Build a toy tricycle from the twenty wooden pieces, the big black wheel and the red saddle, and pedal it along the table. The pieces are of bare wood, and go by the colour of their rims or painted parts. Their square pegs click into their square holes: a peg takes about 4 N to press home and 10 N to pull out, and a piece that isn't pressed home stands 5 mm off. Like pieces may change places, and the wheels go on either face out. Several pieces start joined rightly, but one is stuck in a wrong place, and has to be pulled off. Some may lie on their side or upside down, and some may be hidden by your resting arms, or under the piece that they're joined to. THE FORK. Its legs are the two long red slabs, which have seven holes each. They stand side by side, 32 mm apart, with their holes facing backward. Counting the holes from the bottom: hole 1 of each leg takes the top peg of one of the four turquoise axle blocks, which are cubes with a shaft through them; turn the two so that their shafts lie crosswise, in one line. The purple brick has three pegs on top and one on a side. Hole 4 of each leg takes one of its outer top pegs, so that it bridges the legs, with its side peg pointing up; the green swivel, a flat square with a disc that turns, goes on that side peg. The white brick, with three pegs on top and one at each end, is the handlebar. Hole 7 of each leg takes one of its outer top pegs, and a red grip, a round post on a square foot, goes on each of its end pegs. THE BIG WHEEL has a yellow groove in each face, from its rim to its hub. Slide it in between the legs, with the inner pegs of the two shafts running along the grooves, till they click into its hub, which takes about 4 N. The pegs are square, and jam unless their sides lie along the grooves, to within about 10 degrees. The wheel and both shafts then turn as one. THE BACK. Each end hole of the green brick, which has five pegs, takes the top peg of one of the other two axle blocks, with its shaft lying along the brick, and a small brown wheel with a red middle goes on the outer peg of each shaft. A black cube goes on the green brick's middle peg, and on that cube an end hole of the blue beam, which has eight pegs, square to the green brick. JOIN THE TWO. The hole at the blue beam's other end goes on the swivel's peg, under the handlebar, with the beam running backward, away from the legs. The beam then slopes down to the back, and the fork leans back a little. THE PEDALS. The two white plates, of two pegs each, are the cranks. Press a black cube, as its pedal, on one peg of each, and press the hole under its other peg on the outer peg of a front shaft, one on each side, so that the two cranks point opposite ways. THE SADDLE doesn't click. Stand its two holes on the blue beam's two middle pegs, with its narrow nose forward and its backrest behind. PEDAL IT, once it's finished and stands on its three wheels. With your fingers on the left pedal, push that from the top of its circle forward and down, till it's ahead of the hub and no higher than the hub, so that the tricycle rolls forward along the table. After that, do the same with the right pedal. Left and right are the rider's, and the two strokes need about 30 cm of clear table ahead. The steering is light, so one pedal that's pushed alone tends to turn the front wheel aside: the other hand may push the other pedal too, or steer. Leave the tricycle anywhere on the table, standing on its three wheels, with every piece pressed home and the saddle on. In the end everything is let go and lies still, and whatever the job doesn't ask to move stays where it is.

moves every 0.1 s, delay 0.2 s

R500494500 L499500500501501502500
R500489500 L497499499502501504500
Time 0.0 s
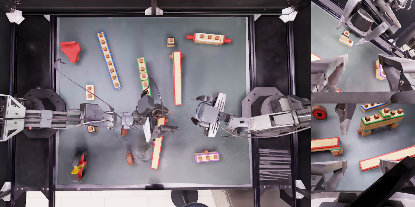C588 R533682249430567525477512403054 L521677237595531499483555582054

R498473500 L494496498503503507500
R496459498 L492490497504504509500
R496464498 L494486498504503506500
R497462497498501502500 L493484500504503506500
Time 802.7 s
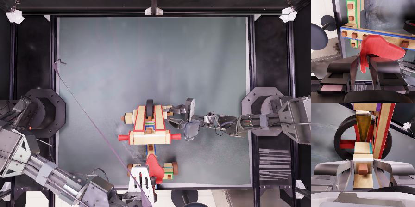C588 R510697243406532513502541409031 L500659190523597501505500400010

R501505500 L498488500
R501505500 L498489500
R501505500 L498489500
R501505500 L498489500
R501505500 L498489500
R501505500 L498489500
R501505500 L497488500
R501505500 L498489500
R501505500 L498491500
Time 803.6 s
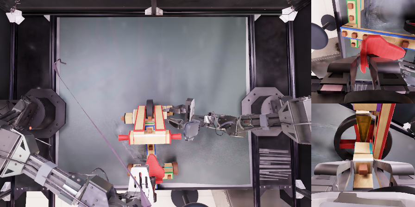C588 R510697243406532513502541409031 L500659190524597501505500400010

R501505500 L498491500
R501505500 L498491500
R501505500 L498491500
R501505500 L499492500
R501505501 L499492500
R501505500 L499491499
R501505500 L498491500
R501505500 L499492500
R501505500 L499492500
R501504500 L499491499
R501504500 L499492500
R501505500 L499491500
R501505500 L499489500
R501505500 L498490501
R501505500 L498488502
R501505500 L498487503
R501505500 L499489502
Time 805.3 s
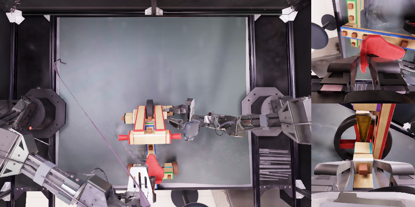C588 R510697243406532513502541409031 L500658190524597501505500400010

R501504500 L499489502
R501504500 L499490500
R501505500 L499489500
R501505500 L499489500
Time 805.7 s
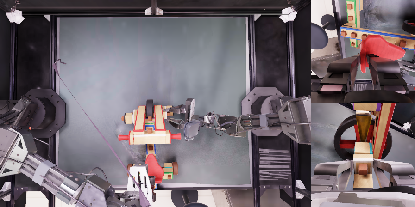C588 R510697243406532513502541409031 L499658191524597501505500400010

R501504500 L499490500
R501505500 L499490500
R501505500 L500492500
R501505500 L500493500
R501505500 L500493500
R501505500 L500493500
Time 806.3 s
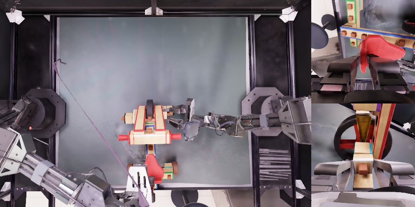C588 R510697243406532513502541409031 L499657191525597501504500400010

R501505500 L501493501
R501505500 L500494500
R501504500 L500493500
R501505500 L500493500
R502505500 L500493500
R501505500 L500493500
R501505500 L500493500
R501504500 L500494500
R501504500 L501496500
R501504500 L501497499
R501504500 L501498500
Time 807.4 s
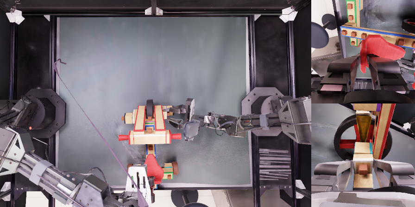C588 R510697243406532513502541409031 L499656191525597501504499400010

R501504500 L501498499
R501504500 L501498500
R501504500 L501498500
R501505500 L501499499
R501505500 L501499498
R501505500 L501499498
R501505500 L502499498
R501505500 L501500498
R501505500 L501501498
R501505500 L501501498
R501504500 L501501498
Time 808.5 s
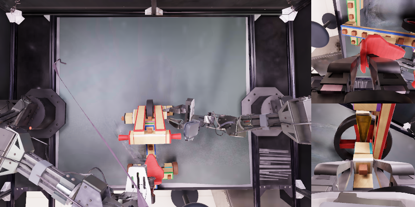C588 R510697243406532513502541409031 L499655191526597500504499400010

R501505500 L501501498
R501505500 L501502498
R501504500 L501502498
R501505500 L500503498
R501505500 L500502498
R501505500 L500502498
R501505500 L500503499
R502505501 L500504498
R501505500 L500503499
R501505500 L500503498
R501505501 L500503498
R501504500 L500503498
R501505500 L500503499
R501505500 L500503499
R501505500 L500503499
R501505500 L500503498
R501504500 L500503499
R501504500 L500503498
R501505500 L500504499
R501505500 L500504499
R501505500 L500503499
R502505500 L499504498
R501505500 L499504498
R501505500 L498505497
R501505500 L498505497
R501505500 L498505498
R501505500 L498504497
R501505500 L498505498
R502505500 L498504497
R502505500 L498505498
R502505500 L498505498
R501505500 L498504497
R501504500 L498505498
R501505500 L497505497
R501505500 L498505498
R501505500 L498505498
R501505500 L498505498
R501505500 L498505498
R501505500 L498505498
R501505500 L497505497
R501504500 L498504499
R501505500 L499502499
R501504500 L500502500
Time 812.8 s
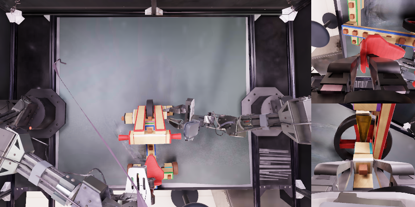C588 R510697243406532513502541409031 L499655190526596500504499400010

R501505500
R501505500
R501505500 L500504501
R501505500 L500505503
R501505500 L500507505
R501505500 L500506505
R502505500 L501504506
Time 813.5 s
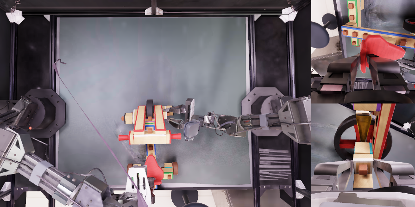C588 R510697243406532513502541409031 L499657190526597500504499400010

R502505500 L501502507
R501505500 L501501508
R501505500 L501502509
R501504500 L501503509
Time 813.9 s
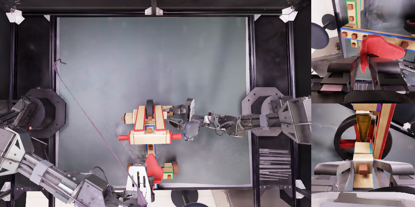C588 R510697243406532513502541409031 L499659190526597500503499400010

R501505500 L501504510
R501504500 L501505510
R501505500 L501504510
R501504500 L501504509
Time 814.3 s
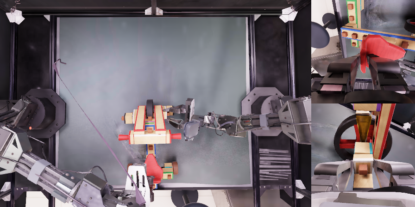C588 R510697243406532513502541409031 L499659190527596499503499400010

R501504500 L502504509
R501504500 L502504510
R501504500 L502504510
R502505500 L502504510
R501504500 L502504509
R501504500 L501504510
R501504500 L500504510
R501504500 L500504511
R501504500 L500504512
R501504500 L499503512
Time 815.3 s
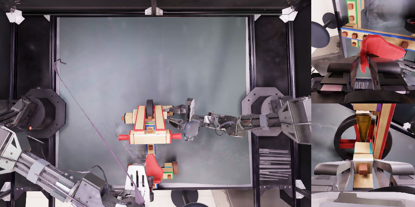C588 R510697243406532513502541409031 L499659190527596499503498400010

R501504500 L499502513
R501504500 L499502512
R501504500 L499502512
R501504500 L498502513
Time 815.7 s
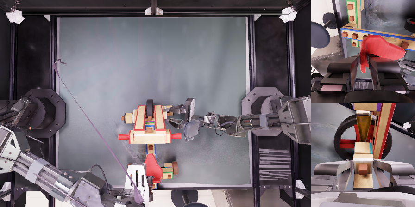C588 R510697243406532513502541409031 L498658190528596499502498400010

R501504500 L498502513
R501504500 L499502512
R501504500 L500502512
R501504500 L500503512
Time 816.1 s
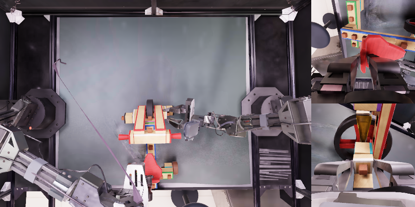C588 R510697243406532513502541409031 L498658191528596499502498400010

R501504500 L500503512
R501504500 L500502512
R501504500 L500502512
R501504500 L500502512
R501504500 L500503512501498502491
R501504500 L502503511501498502491
R501504500 L503502511501498502491
R501504500 L505502511501498502491
R501504500 L507503510
R501504500 L509502510
R501504500 L510502510
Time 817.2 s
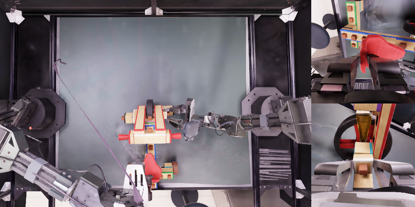C588 R510697243406532513502541409031 L497658191527596499502499400010

R501504500 L511502510
R501504500 L511501510
R501504500 L511502509
R501504500 L511501509
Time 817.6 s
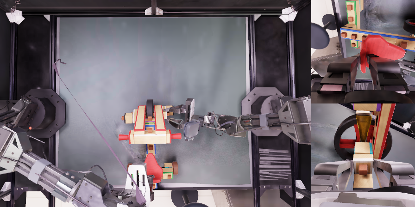C588 R510697243406532513502541409031 L499658191526597500503499400010

R501504500 L509502509
R501504500 L508501510
R501504500 L507502509
R501504500 L506501510
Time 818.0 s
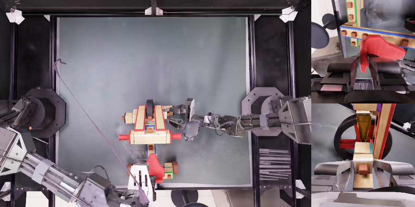C588 R510697243406532513502541409031 L500658191526597500503499400010

R501504500 L506502510
R501504500 L506500510
R501504500 L506501510
R501504500 L506502509
R501504500 L506502510
R501504500 L505501511
R501504500 L502501511
R501504500 L501501513
R501504500 L499500513
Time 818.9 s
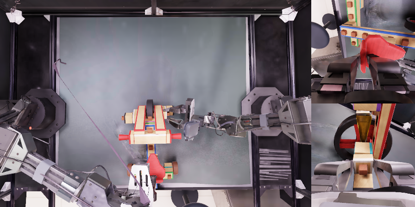C588 R510697243406532513502541409031 L500659191526597499503499400010

R501504500 L498500514
R501504500 L498500515
R501504500 L497500516
R501504500 L496500516
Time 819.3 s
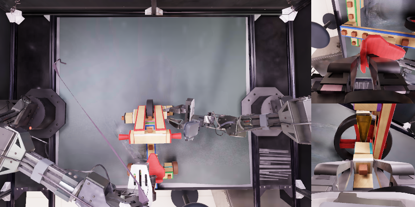C588 R510697243406532513502541409031 L500658191527596499502498400010

R501504500 L496500516
R501504500 L496500516501497501491
R501505500 L497498513
R501504500 L498497512
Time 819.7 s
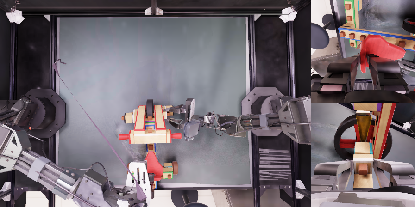C588 R510697243406532513502541409031 L499659192526596499502499400010

R501504500 L499495509
R501504500 L499494510
R501504500 L499493510
R501504500 L500493509
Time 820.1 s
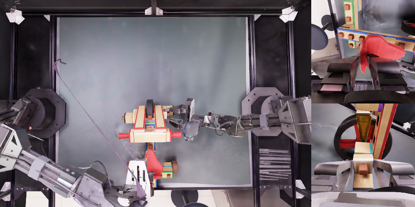C588 R510697243406532513502541409031 L498660193525597500502499400010

R501503500 L500494509
R501504500 L499493509
R501504500 L499493509
R501504500 L499493510
R501504500 L499493510
R501504500 L500494509
R501504500 L500494509
R501504500 L499493509
R501504500 L499493509
R501504500 L499493509
R501504499 L499493509
R501504500 L500493509
R501504500 L500493508
R501504500 L500494507
R501504500 L500495506
R501503500 L501494506
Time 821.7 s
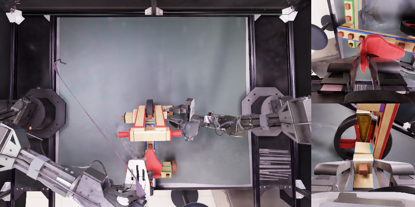C588 R510697243406532513502541409031 L498660194525597500503499400010

R501504500 L501495506
R501503500 L502495506
R501504499 L501495506
R501504500 L501497505
R501503499 L501499505
R501504500 L500501504
R501504499 L499502503
R501503499 L499504502
R501504499 L499505501
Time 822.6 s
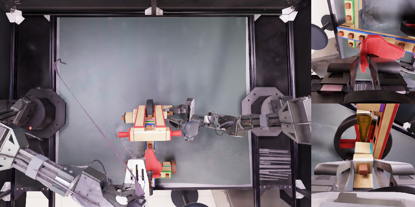C588 R510697243406532513501541409031 L498660194526597500503499400010

R501504500 L499506501
R501504499 L499505501
R501503499 L499505501
R501503499 L499506502
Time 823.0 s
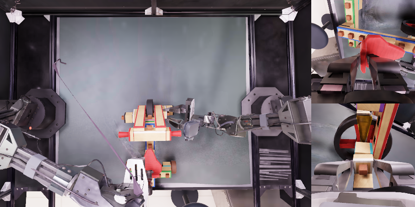C588 R510697243406532513501541409031 L498660194527596499502499400010

R501504499 L500506502
R501504499 L499505502
R501504500 L499505502
R501503500 L499505502
R501503500 L500503501500499501525
R501502500 L500502500500499502525
R501503500 L500502499500499502519
R501503501 L500501497
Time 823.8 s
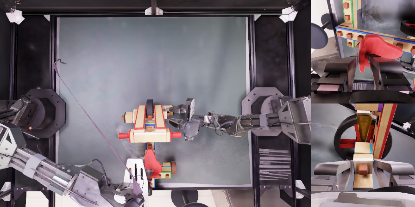C588 R510697243406532513502541409031 L497660195527596500503499400022

R501503501 L501502495
R501502501 L501502494
R501502501 L502502495
R501502501 L502502495
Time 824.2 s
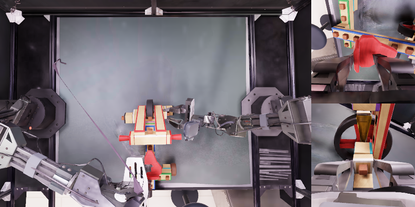C588 R510697243406532513502541409031 L497660196526597500504499400034

R501502501 L501502495
R501503501 L502502495
R501503501 L502502495
R501502501 L501502495
R501502501 L501502494
R501503501 L502502495
R501502501 L501502495
R502503501 L502502495
R501503501 L501502495
R501503501 L502502495
R501502501 L501502495
R501502501 L502502495
R501502501 L501502494
R501502501 L501502494
R501502501 L502502495
R501503501 L501502494
R501502501 L501502494
R501502501 L501502495
R501503501 L501502495
R501503501 L500498495
R502503501 L499493494
R501502501 L493483494
R501503501 L488472493
R501503501 L475471492
R501502501 L466473491
R501502501 L464480490
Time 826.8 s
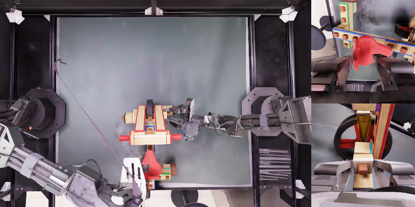C588 R510697243406533512502541409031 L495655197524597501505500400034

R501502501 L460490489
R501503501 L457497491
R501502501 L456501491
R501502501 L456503489499502500520
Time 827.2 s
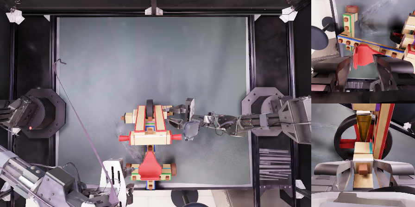C588 R510697243406533512502541409031 L483648197526597501506499400034

R501503501 L456506488498501500520
R502503501 L468506488498501501512
R502503501 L479510483494500501500
R501503501 L487515479491498501500
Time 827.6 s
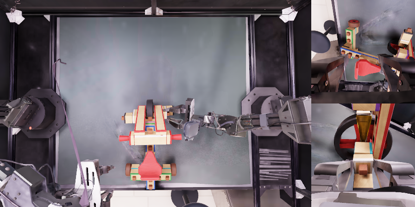C588 R510697243406533512502541409031 L469647195526596499506498400053

R501502501 L491518475488496501500
R501502501 L494517472486495501500
R501502501 L495517471485494502500
R501503501 L496516471485493502500
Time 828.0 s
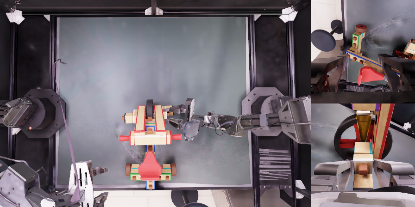C588 R510697243406533512502541409031 L465651191527596491511487402053

R501502501 L496516473485492502500
R501502501 L497515475485492502500
R501503501 L497514476485491503500
R501503501 L497513477485491503500
